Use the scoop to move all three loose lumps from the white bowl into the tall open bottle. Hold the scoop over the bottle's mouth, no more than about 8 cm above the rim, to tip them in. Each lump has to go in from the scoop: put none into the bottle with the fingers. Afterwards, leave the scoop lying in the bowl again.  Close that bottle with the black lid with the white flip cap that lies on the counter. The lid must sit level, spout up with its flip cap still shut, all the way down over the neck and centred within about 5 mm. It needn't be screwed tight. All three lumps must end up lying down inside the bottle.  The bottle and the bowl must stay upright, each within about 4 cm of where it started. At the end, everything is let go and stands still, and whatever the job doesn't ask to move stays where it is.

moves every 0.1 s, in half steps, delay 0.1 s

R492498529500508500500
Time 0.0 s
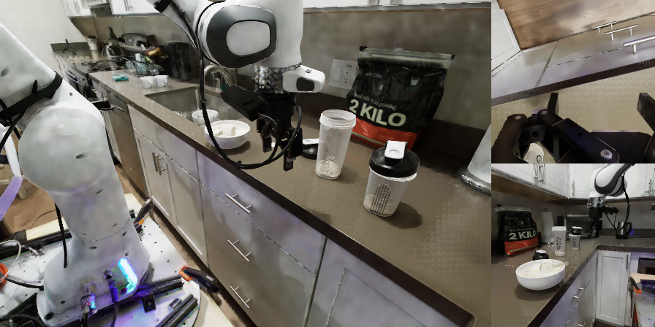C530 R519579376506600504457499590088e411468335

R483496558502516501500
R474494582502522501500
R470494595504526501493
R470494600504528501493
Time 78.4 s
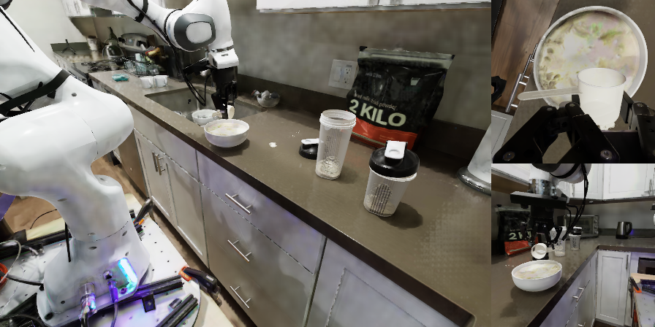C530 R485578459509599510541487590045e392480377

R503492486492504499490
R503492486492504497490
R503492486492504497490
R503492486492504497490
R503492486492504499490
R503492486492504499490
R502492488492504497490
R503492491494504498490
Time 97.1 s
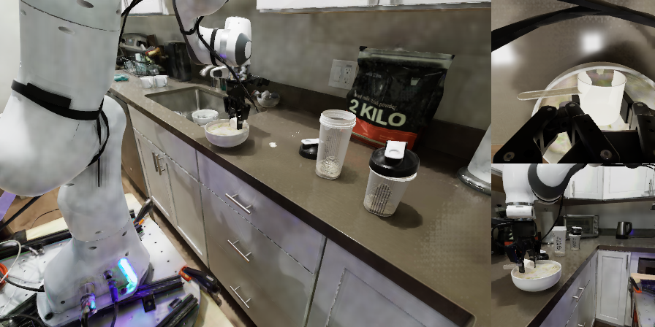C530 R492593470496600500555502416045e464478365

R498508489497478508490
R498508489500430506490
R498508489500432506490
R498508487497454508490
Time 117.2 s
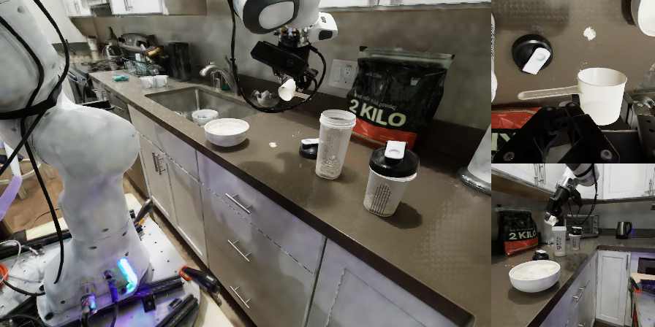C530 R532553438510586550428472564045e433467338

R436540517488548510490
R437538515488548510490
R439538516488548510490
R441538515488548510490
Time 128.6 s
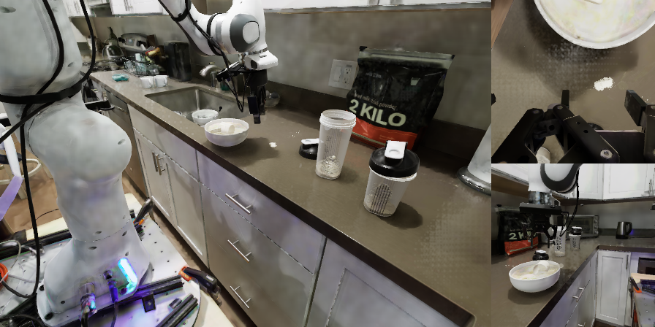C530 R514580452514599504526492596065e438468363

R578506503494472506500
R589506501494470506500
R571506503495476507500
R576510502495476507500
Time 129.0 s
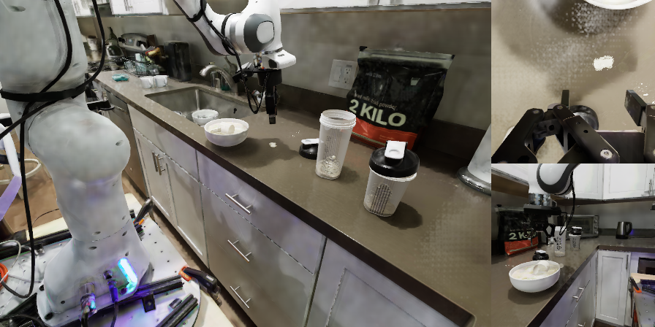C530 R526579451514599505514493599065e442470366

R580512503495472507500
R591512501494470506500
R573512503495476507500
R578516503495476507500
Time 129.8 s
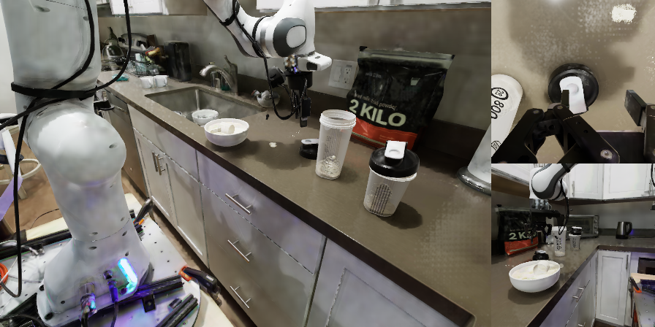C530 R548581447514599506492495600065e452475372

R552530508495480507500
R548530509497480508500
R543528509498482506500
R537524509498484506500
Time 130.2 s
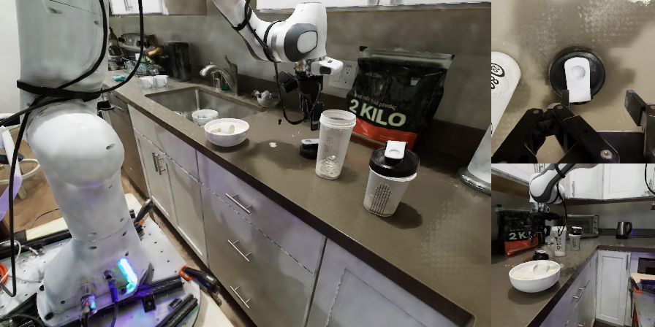C530 R556584447514599506485496599065e457478375

R531522509498486506500
R526518510498488506500
R524518511498488506500
R524518511499488504500
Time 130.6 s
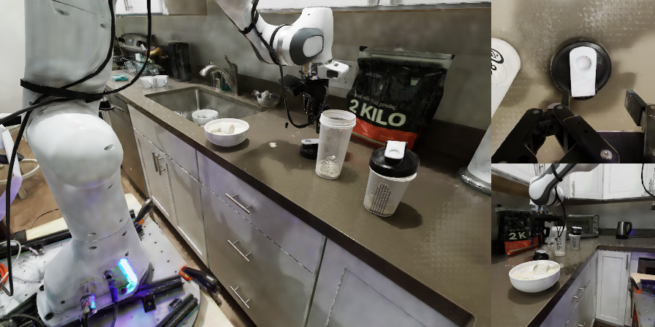C530 R559586446514599506480497598065e460480377

R524518509499488504500
R520516509499490504500
R516514510499492504500
R510512512501492504500
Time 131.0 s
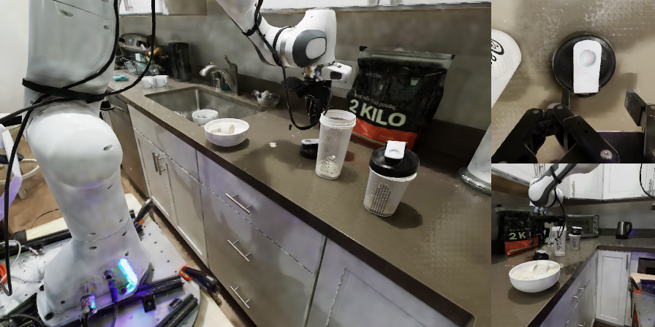C530 R561587446514599506478498597065e461481377

R509510512501494504500
R509510512501494504500
R509510512499494504500
R509510512499494504500
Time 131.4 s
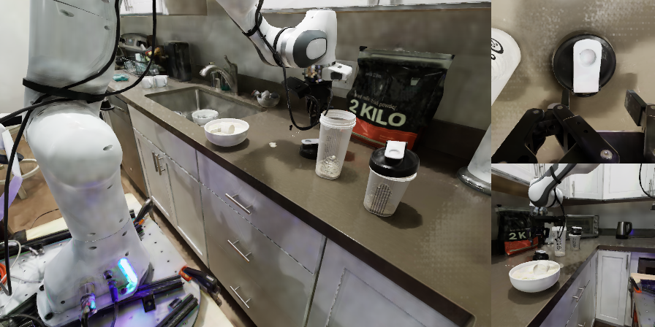C530 R562587446514599506478497597065e462481378

R509510512499494504500
R509510512499494504500
R509510512499494504500
R505510508498496506500
R502508505
R501502503
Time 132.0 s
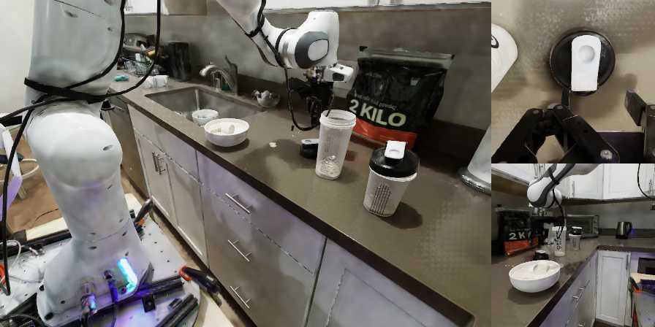C530 R563588447513599506476497597065e463482379

hold
R496498501
R494498500
R494498500
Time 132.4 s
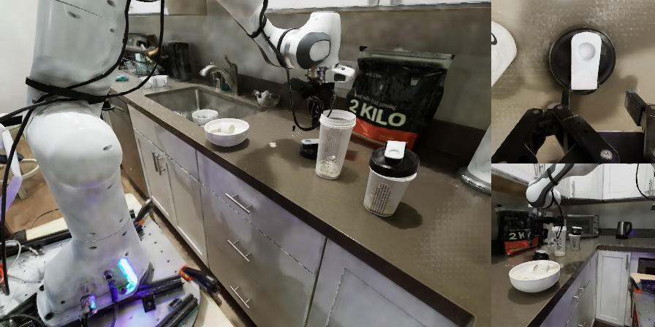C530 R564589447512599506475497597065e464483380

R494498500
R494498500
R494498500
R494498500
R494498500
R496498501
hold
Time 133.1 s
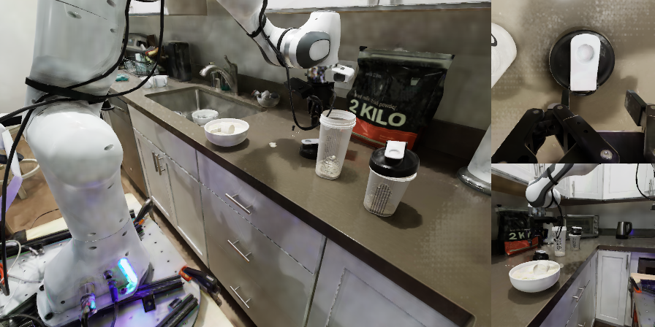C530 R563588447511599505475498597065e463483380

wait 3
R505514491499500497500
R510526484
R513532481498498495500
R514536486
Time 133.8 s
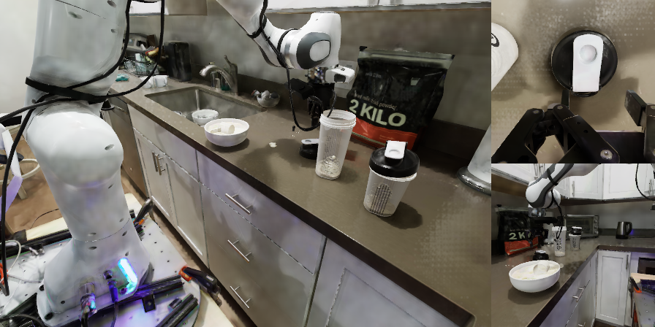C530 R564590446511599504475499597065e464484380

R512536491500498494500
R508532496
R507524498
R505522498
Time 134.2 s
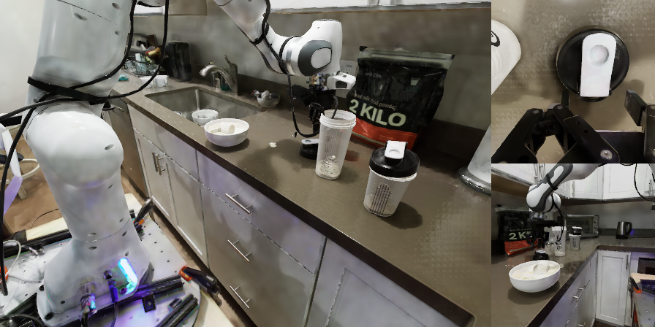C530 R565594445511599503475500597065e465485381

R505520498
R504518499
R503518499
R503518499
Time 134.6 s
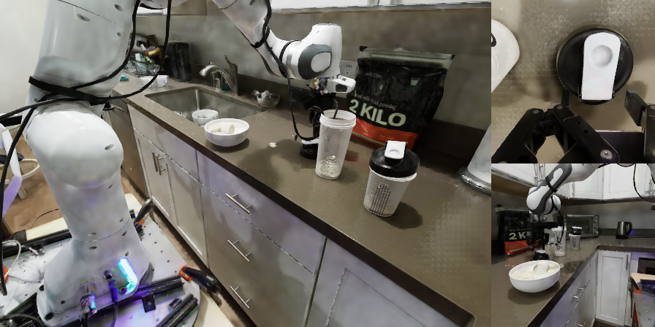C530 R565596445511599503475500597065e466486382

R503514499501500496493
R503510499501500496493
R502508501502500494495
R502506501
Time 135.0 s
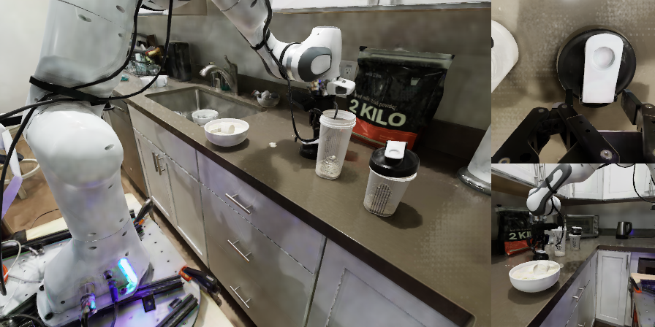C530 R565598445511599503475500597058e466486382

R502504501
R502506501
R503506499
R503506499
R503506499
R503506499
R501506498501500496460
R499504497501500498460
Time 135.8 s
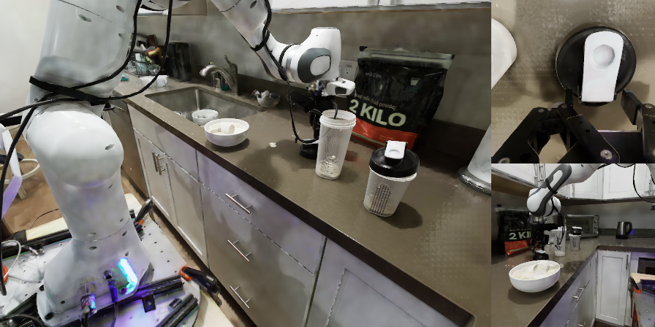C530 R566598445513599503475500597057e466486383

R497500497501500498460
R498498499500500500460
R498498499500500500460
R496498499500500500460
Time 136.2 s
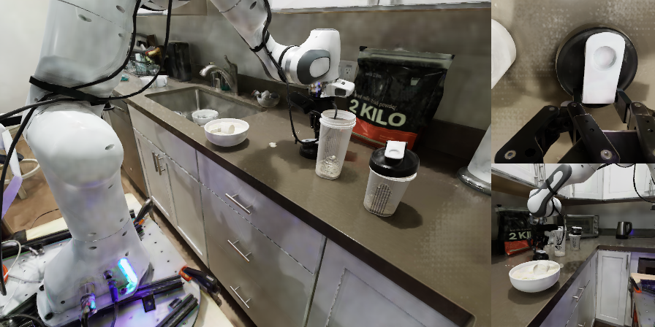C530 R566599445513599504475500597042e466486383

R496498499500500500460
R496498499
R496498499
R496498499
R496498499
R496498499
R496498499
R496498499
R496498499
R496498499
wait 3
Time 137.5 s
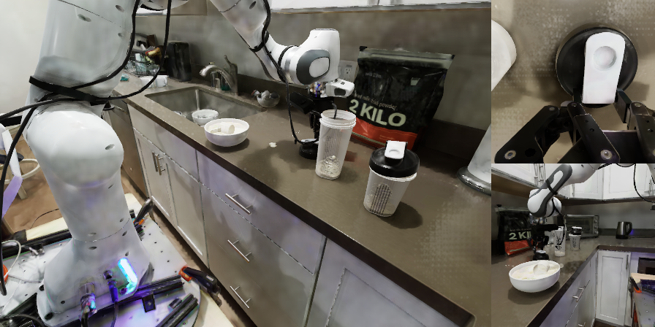C530 R565599445513599504475500597042e466486382

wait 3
R489480500
R475462499498502499490
R448450496497502497490
R426444492492504497490
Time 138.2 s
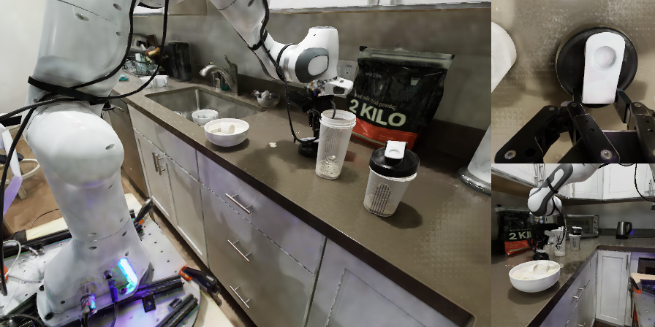C530 R564596445514599504474500597042e464484381

R413446488492506497490
R399434478490506498490
R394420470490508498490
R400400459488508498490
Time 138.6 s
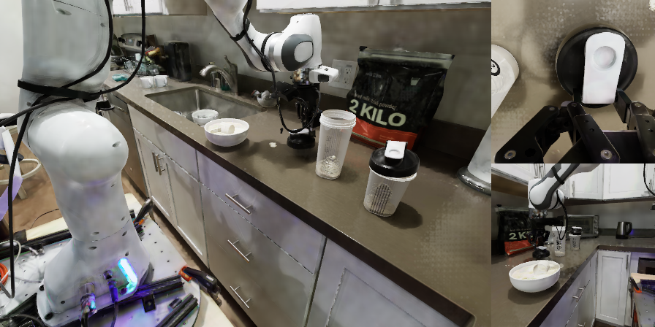C530 R553589446516599501474503597042e456478377

R411382453488508498490
R436370443488508498490
R459364438491510497490
R492364433491510497490
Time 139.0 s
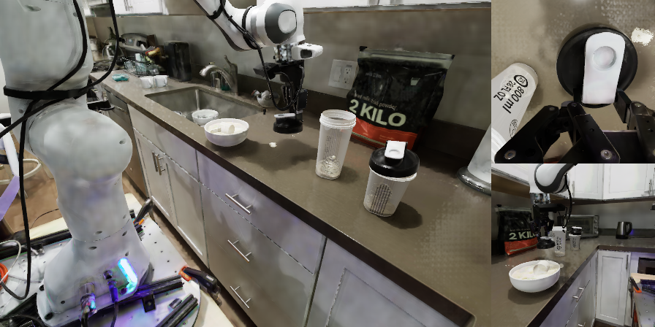C530 R540572442518598496475508597042e445471367

R514368433489510496490
R545378434489508496490
R569386440487508495490
R585414448486506497490
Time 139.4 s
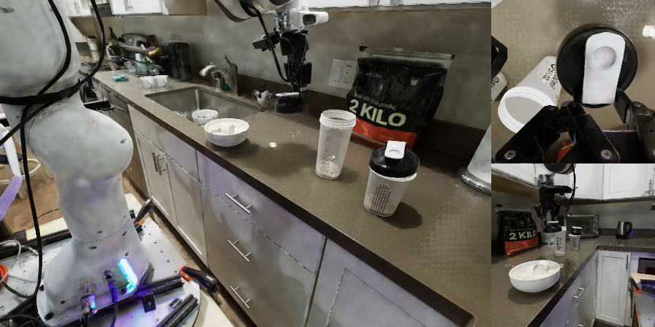C530 R542553431521598492479512597042e440468358

R592438457486504497490
R591460465487502500490
R574478478487502500490
R566498488489502500490
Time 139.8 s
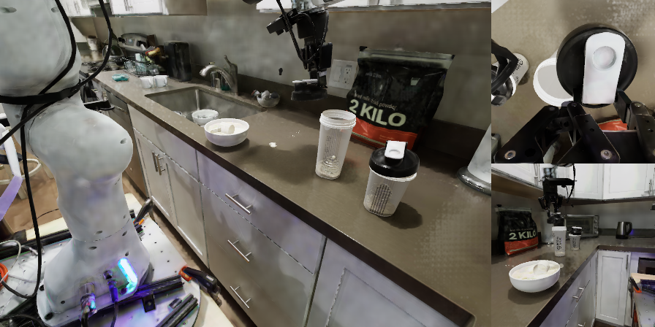C530 R552544424523597489482515597042e441468358

R560508494489500500490
R555514495489500500490
R553512496491500501490
R550508497494500500490
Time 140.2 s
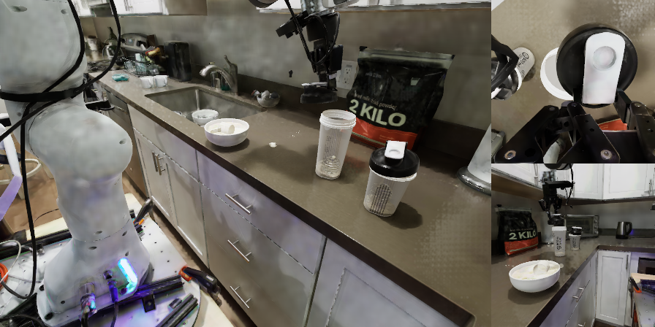C530 R557546421522596486483518597042e445470362

R547504500
R544502501
R544502503496498499490
R544504503
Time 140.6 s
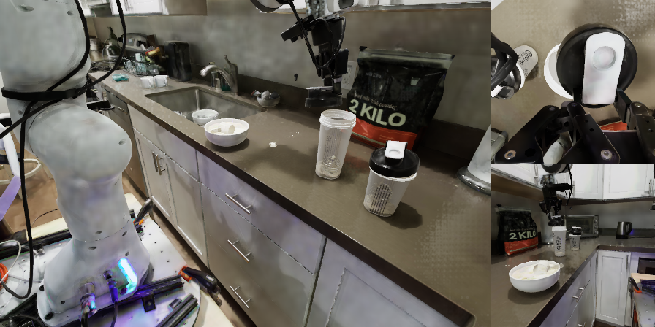C530 R560548420522596484483520597042e447470364

R543504505
R538500507
R533498508
R529494508
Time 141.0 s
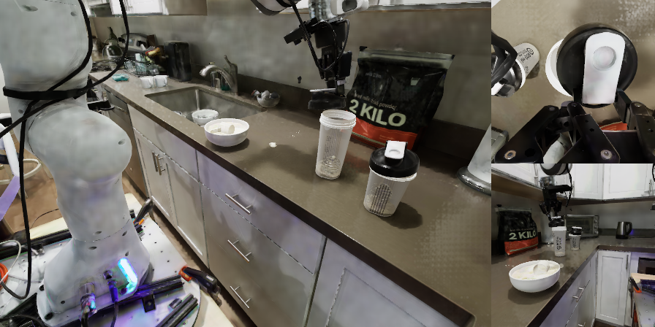C530 R562549419522596483483521596042e448471365

R526494510
R526494510
R526494510
R526494510
R526494510
R524496509
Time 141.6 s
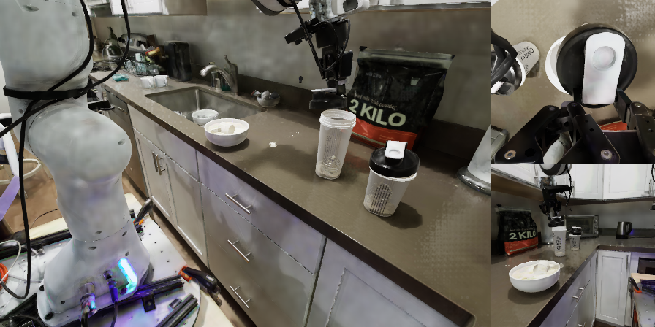C530 R563549420523596483483521596042e448471365

R517498506
R509498505
R501498503
R499496502
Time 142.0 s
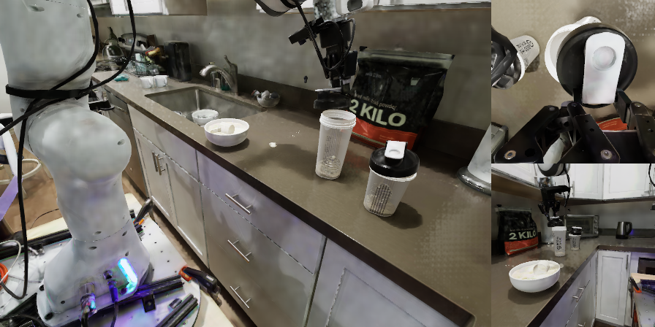C530 R566549420524596482483522596042e450472367

R497496501
R496498501
R496498501
R496498501
R496498501
R496498501
R496498501
R496498501
R496498499
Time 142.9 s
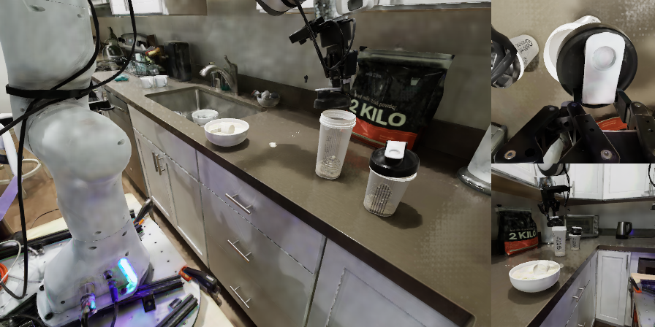C530 R566548421524596483483521596042e450472367

R496500499
R497500497
R497500497
R498506493
R502510490497502501490
R504516484
R504518482
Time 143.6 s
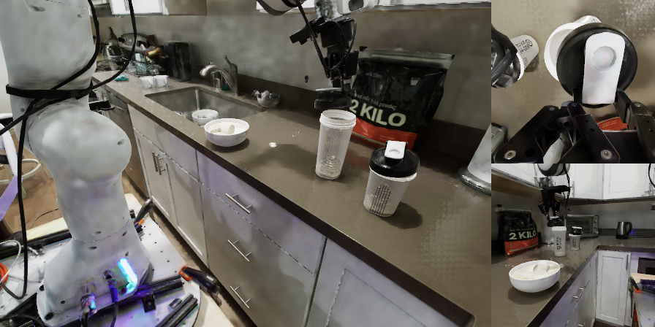C530 R566549420523596483483521596042e450472367

R505516481
R505512481
R505508481
R504508482
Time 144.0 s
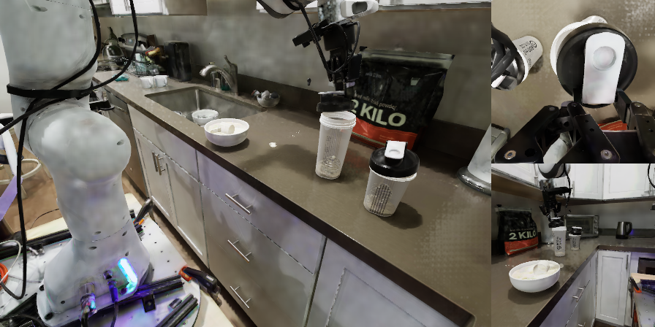C530 R568550417522596482484522596042e451473368

R504508482
R504508482
R504508484502500501490
R504510484
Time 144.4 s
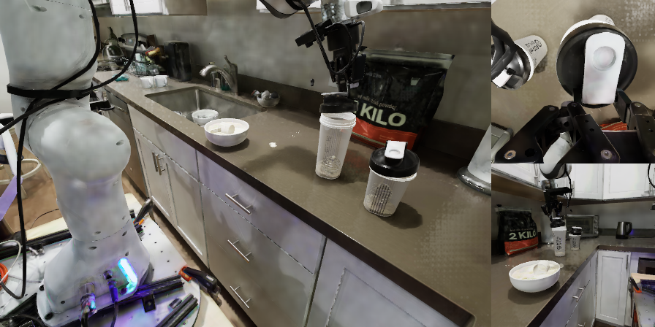C530 R569550415522596481484523596042e451473367

R502512488506500502490
R502514490506500502490
R501514492508498501490
R500516494508498501490
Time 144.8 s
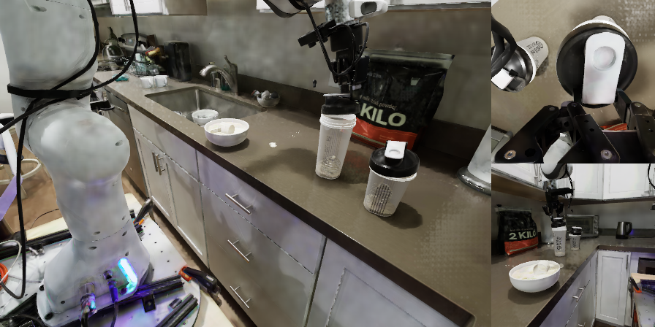C530 R569551413520596483484521596042e452473367

R500516494508498501490
R500518494508498501490
R501518492509500499490
R501518492509500499490
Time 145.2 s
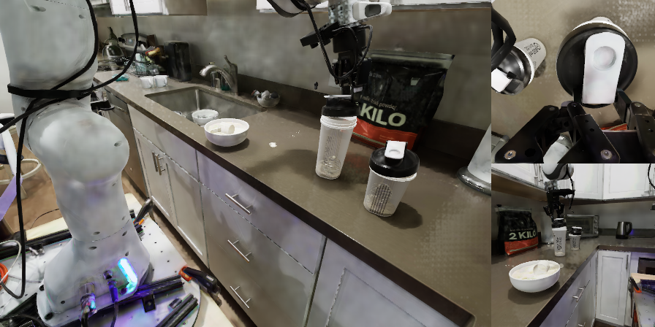C530 R570552412519597486483517597042e452473366

R501518492509500499490
R498516493508498501490
R498516495512498502490
R497516497514498503490
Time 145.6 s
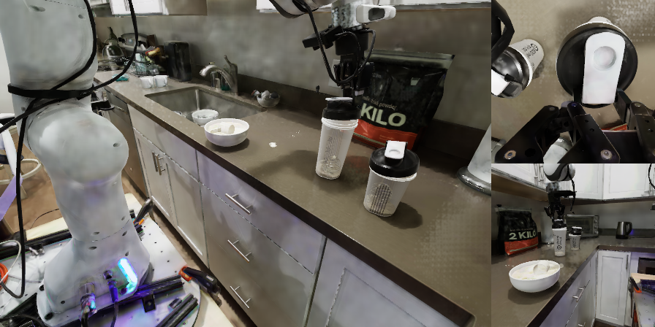C530 R570553411517598489483514598042e452473366

R497516497516500504490
R497516497516500504490
R497516497516500504490
R498516499516500504490
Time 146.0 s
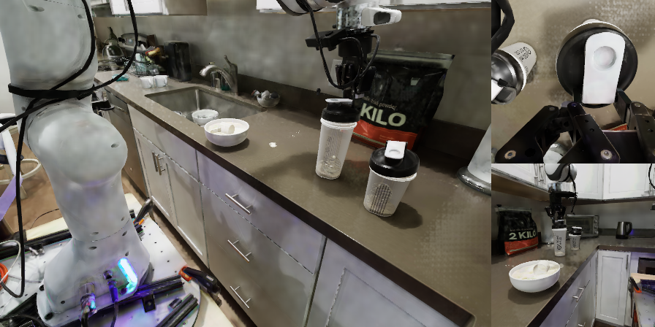C530 R570554411514599496483506598042e453473365

R498514499513500500490
R499512497507500498490
R496510499
R496510499
